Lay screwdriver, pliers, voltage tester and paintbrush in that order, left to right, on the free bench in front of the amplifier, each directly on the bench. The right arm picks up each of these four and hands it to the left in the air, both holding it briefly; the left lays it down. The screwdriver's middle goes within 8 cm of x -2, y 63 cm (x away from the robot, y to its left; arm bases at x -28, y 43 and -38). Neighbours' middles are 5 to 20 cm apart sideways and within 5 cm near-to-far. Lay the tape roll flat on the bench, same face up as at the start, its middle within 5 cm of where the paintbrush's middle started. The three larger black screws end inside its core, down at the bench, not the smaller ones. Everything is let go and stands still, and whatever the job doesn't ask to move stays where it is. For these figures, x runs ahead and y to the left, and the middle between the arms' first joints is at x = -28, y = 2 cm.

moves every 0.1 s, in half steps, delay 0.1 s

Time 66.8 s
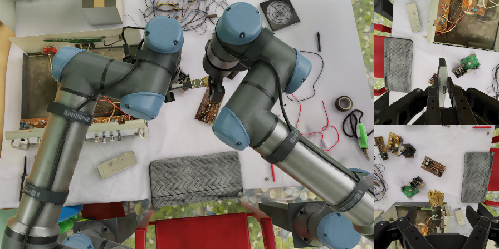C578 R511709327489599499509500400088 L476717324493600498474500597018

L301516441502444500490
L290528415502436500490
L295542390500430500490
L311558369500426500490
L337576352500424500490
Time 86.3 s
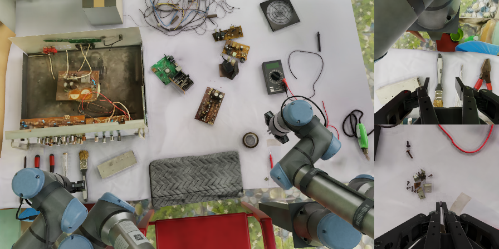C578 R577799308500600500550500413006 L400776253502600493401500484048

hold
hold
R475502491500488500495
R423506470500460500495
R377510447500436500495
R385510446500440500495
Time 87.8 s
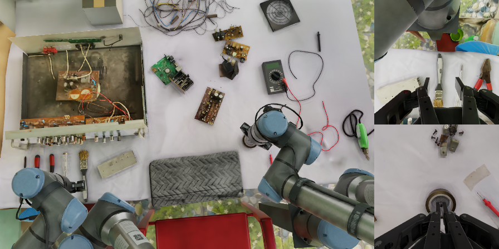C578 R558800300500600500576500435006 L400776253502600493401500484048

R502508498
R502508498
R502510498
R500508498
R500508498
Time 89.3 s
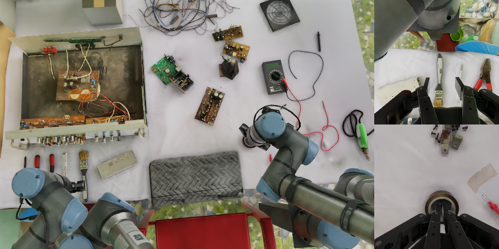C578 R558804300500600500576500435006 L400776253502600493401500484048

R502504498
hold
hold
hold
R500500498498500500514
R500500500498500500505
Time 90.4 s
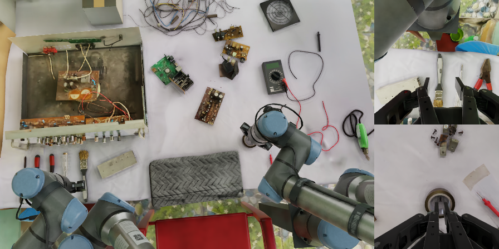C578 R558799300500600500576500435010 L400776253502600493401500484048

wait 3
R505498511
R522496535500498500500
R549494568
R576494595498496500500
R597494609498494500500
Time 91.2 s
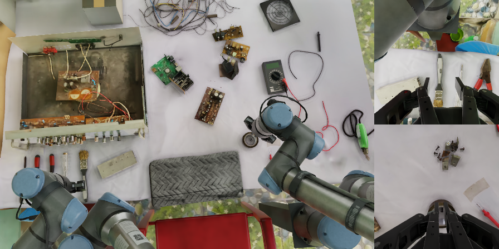C578 R564799308500600500577500436010 L400776253502600493401500484048

R611496608500494500500
R614496597500494500500
R601498575
R569498548
R532500520
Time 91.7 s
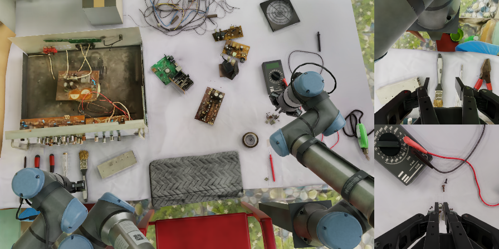C578 R587798330500600500579500439010 L400776253502600493401500484048

R508500503
hold
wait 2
R502508500500500500508
R504512504500502500508
R505516507500504500508
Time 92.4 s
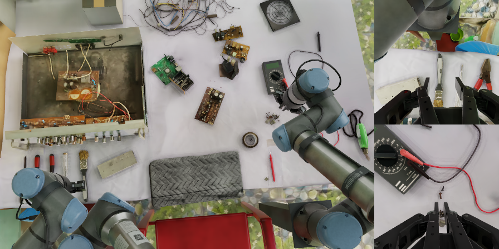C578 R590798331500600500579500439015 L400776253502600493401500484048

R505514507
R503512506500504500500
R504512504
R504510504500504500500
R504510504
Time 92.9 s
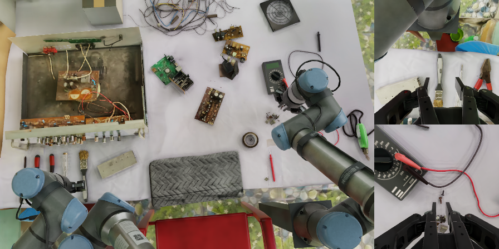C578 R590801333500600500578500437019 L400776253502600493401500484048

R502508502
R502508502500502500500
R502506502
R502506502
R502506500
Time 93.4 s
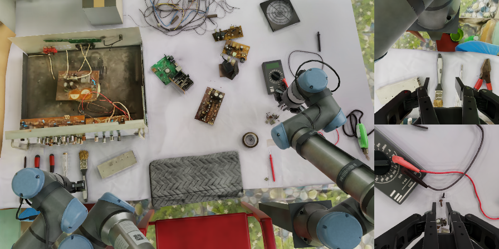C578 R591803333500600500577500436019 L400776253502600493401500484048

R500506500
R500506500
R500506500
R500506500
R502506500
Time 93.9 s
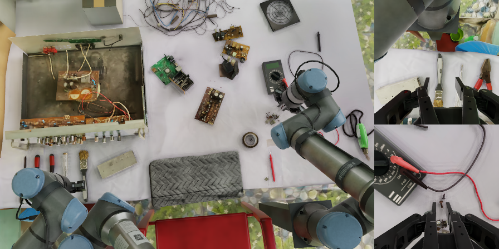C578 R591804333500600500577500436019 L400776253502600493401500484048

R502506500
R500508498
R500508498
R500508500
R500506500
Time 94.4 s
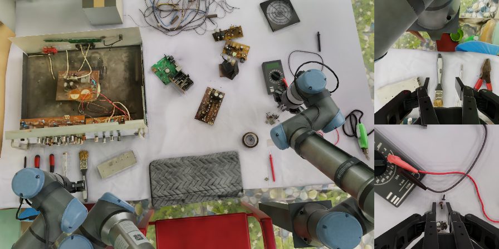C578 R591805333500600500577500436019 L400776253502600493401500484048

hold
hold
hold
hold
R500500500500502500481
R500500500500502500481
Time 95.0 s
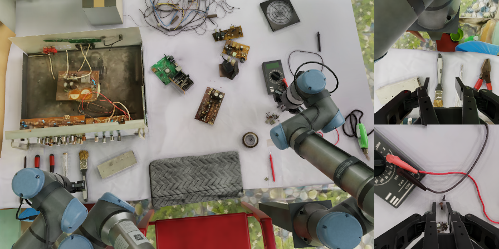C578 R591806333500600500576500436019 L400776253502600493401500484048

R500500500500500500482
R500498500500500500495
R500498500500500500495
R500498500500500500495
hold
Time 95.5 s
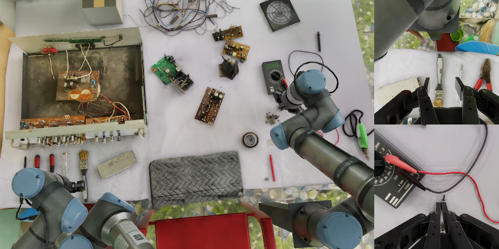C578 R591806333500600500576500435006 L400776253502600493401500484048

hold
R500470500
R500440500
R500446502
R500478502
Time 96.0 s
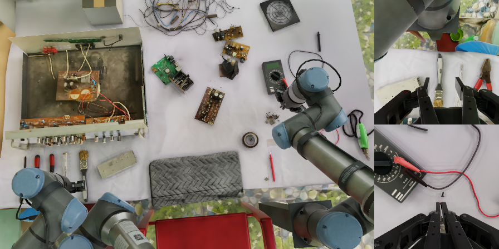C578 R591799333500600500576500435006 L400776253502600493401500484048

hold
hold
R481500488500494500495
R434502455500476500495
R379504409500454500495
R351504369500438500495
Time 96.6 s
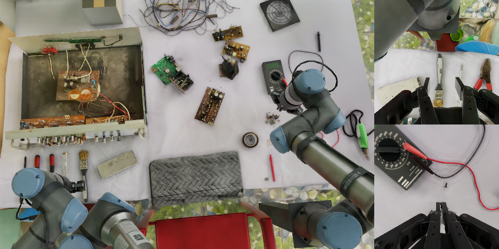C578 R584798328500600500582500443006 L400776253502600493401500484048

R359506352500434500495
R390506364500442500495
R432506404500460500495
R471504455500482500495
R493502489
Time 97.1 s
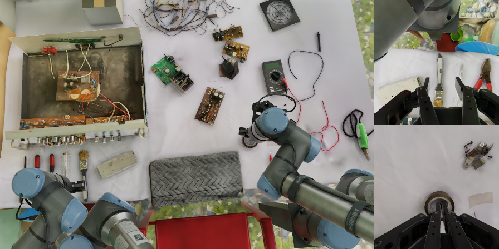C578 R558799301500600500598500481006 L400776253502600493401500484048

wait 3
R500504498
R500506498
R500508498
R500508500
R500508500
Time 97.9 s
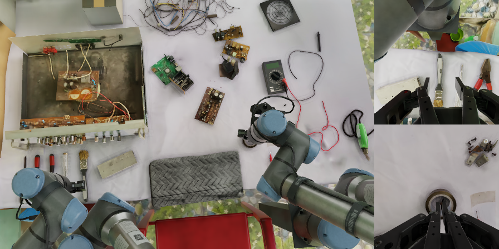C578 R558800300500600500598500482006 L400776253502600493401500484048

R502508500
R502506498
R502506498
R500506498
R500508500
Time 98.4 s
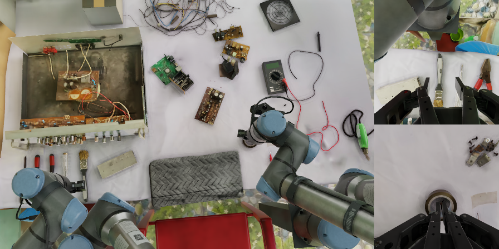C578 R558802300500600500598500482006 L400776253502600493401500484048

R500508500
R502506500
R502506498
R502506498
R500508498
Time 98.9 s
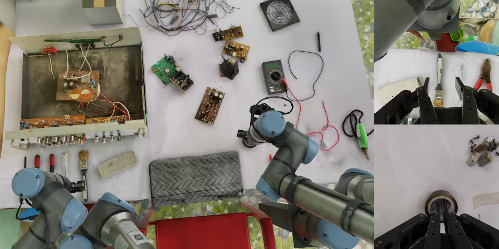C578 R558803300500600500598500482006 L400776253502600493401500484048

R500506500
R500504500
hold
hold
hold
R500500500500500500514
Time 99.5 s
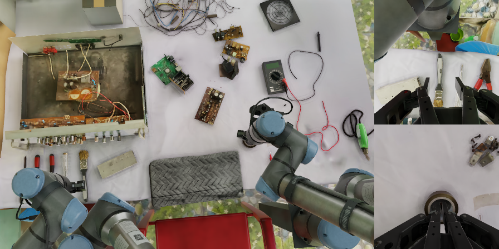C578 R558804300500600500598500482006 L400776253502600493401500484048

R502500500500500500505
R502482500500500500505
R500464500500500500495
R498468500
R498486500
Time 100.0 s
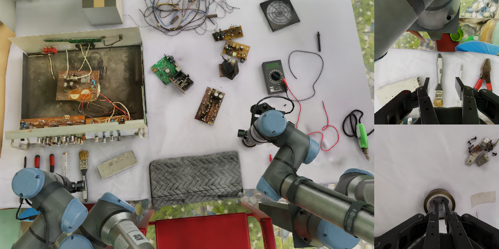C578 R558800300500600500598500482011 L400776253502600493401500484048

hold
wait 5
R510498517500508500500
R540494561500528500500
R584492616500556500500
R629492648500576500500
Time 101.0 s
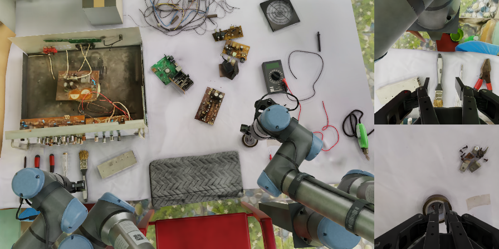C578 R562799307500600500596500471011 L400776253502600493401500484048

R659494650500582500500
R658496625500572500500
R616498583500550500500
R556500536500522500500
R515500508
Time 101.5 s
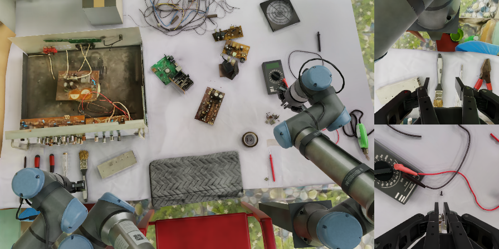C578 R592798334500600500569500427011 L400776253502600493401500484048

hold
hold
hold
R502508500500498500509
R502512502500496500509
R502516502500494500508
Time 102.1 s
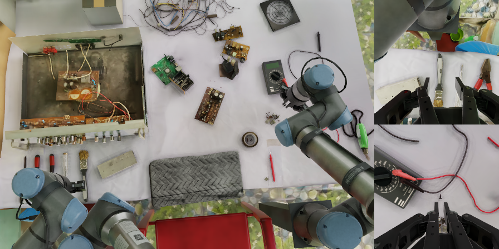C578 R593798334500600500569500427015 L400776253502600493401500484048

R502516500
R502516500500496500500
R502514500500496500500
R502510502
R502510500500496500500
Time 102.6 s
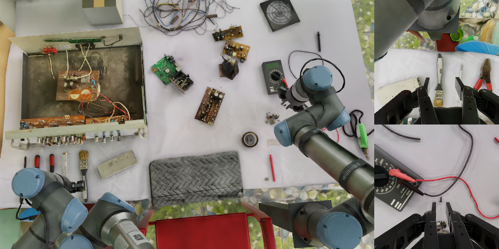C578 R593801335500600500571500430019 L400776253502600493401500484048

R502510500
R500508500500496500500
R500506500
R500506500
R500508500
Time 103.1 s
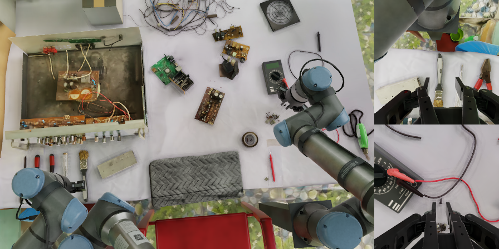C578 R594803335500600500573500431019 L400776253502600493401500484048

R500508500
R500508500
R500506500
R500506500
R500506500
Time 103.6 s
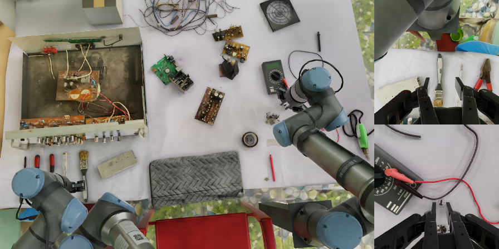C578 R594804335500600500573500431019 L400776253502600493401500484048

R500508498
R500508498
R500508500
R500506500
hold
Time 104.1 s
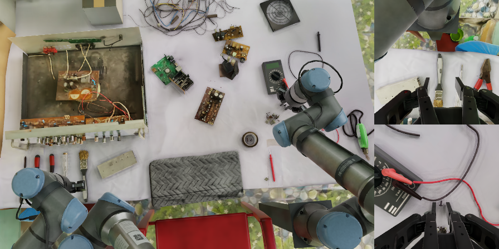C578 R594805335500600500573500431019 L400776253502600493401500484048

hold
hold
hold
R500500500500500500481
R500500500498500500481
R500500500498500500482
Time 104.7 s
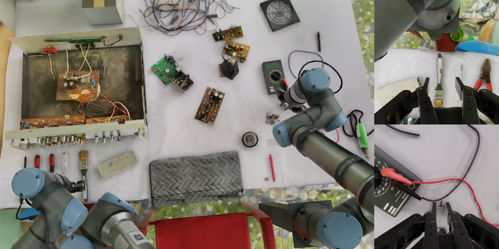C578 R594806335500600500573500431012 L400776253502600493401500484048

R500500500500500500495
R500500500500500500495
R500500500500500500495
hold
hold
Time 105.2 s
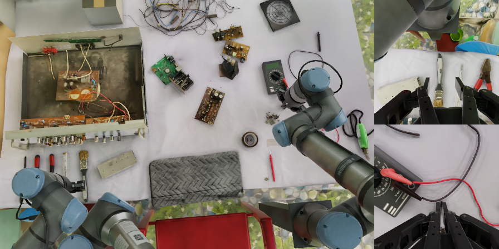C578 R594806335500600500573500431006 L400776253502600493401500484048

R500470500
R500440500
R500444502
R500476502
hold
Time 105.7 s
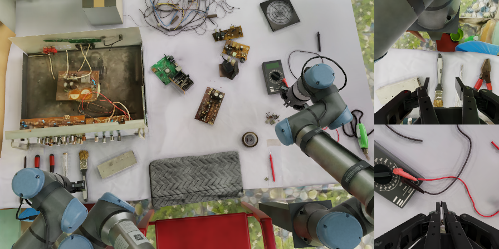C578 R594798335500600500573500431006 L400776253502600493401500484048

hold
R477498490500490500495
R426500456500460500495
R367502407500424500495
R337504366502398500495
R343504347502390500495
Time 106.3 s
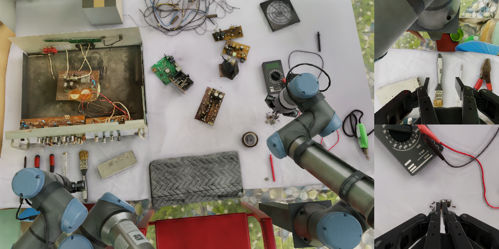C578 R578799324500600499590500457006 L400776253502600493401500484048

R379506356500402500495
R424504399500434500495
R469502452500470500495
R491500489500492500495
hold
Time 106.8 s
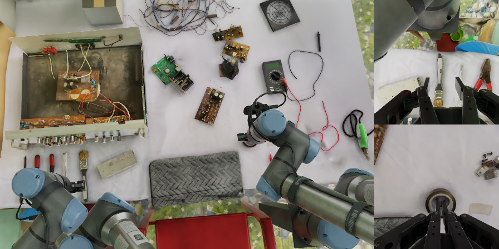C578 R558800300500600500599500511006 L400776253502600493401500484048

hold
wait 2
R500502500
R500506500
R500506500
R502508498
